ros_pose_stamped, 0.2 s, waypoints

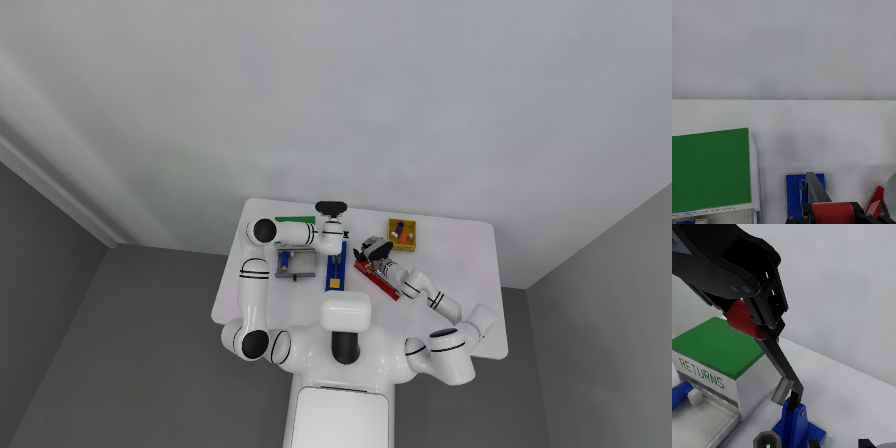R 438 -44 162, 65 47 -59, 58 -81 0, 35. L 448 49 253, 49 -1 -87, -1 -100 0, 32. Camera -170 18 1379, 51 3 -86, 6 -100 0
right_pose: {position: {x: 0.4376, y: -0.0437, z: 0.1615}, orientation: {x: -0.850, y: -0.272, z: -0.429, w: 0.138}}
right_gripper: {position: 0.0352}
left_pose: {position: {x: 0.4481, y: 0.0494, z: 0.2528}, orientation: {x: 0.968, y: -0.007, z: 0.253, w: 0.003}}
left_gripper: {position: 0.0321}

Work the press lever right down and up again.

right_pose: {position: {x: 0.4376, y: -0.0436, z: 0.1616}, orientation: {x: -0.851, y: -0.272, z: -0.428, w: 0.138}}
right_gripper: {position: 0.0356}
left_pose: {position: {x: 0.4790, y: 0.0491, z: 0.2603}, orientation: {x: 0.961, y: -0.003, z: 0.277, w: 0.001}}
left_gripper: {position: 0.0274}
